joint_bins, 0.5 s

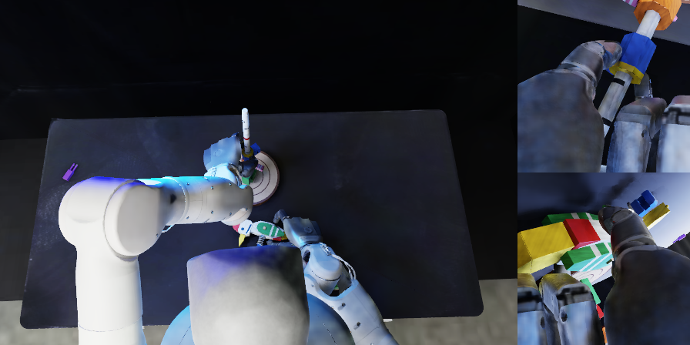R joints -1 -24 58 110 -136 11 -28, 362 -45 19, 17 47 -87, -95 32 -1, 49, tips -51 -66 203, -50 -127 203, -26 -75 100, -5 -78 94, 13 -85 83. L joints 129 0 -63 99 4 -52 -24, 526 23 178, 33 -36 -87, 78 62 3, 24, tips -42 80 195, -43 115 197, -25 76 99, -4 79 94, 15 84 84. Camera 67 -8 1231, 36 0 -93, -1 -100 -1

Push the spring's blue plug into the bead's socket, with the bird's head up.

128 128 128 128 129 128 129 0 131 122 127 131 135 127 128 128 128 128 128 128 128 128 128 128 128 128 128 128 128 128 0 128 128 128 128 128 128 128 128 128 128 128 128 128 128 128
